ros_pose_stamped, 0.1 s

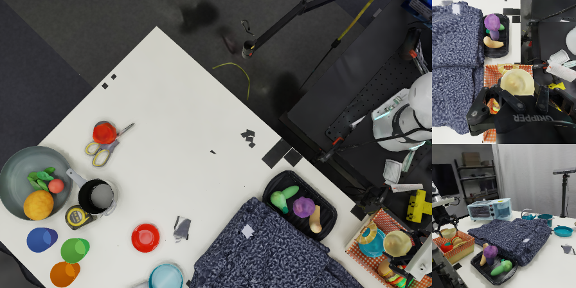R 309 178 162, 1 -43 -90, -100 -1 -1, 81. Camera 551 -309 1215, -10 -9 -99, -67 74 0
pose: {position: {x: 0.3091, y: 0.1779, z: 0.1623}, orientation: {x: 0.693, y: -0.687, z: 0.159, w: 0.151}}
gripper: {position: 0.0810}

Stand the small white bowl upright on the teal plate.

pose: {position: {x: 0.3203, y: 0.1933, z: 0.1463}, orientation: {x: 0.692, y: -0.686, z: 0.159, w: 0.159}}
gripper: {position: 0.0416}
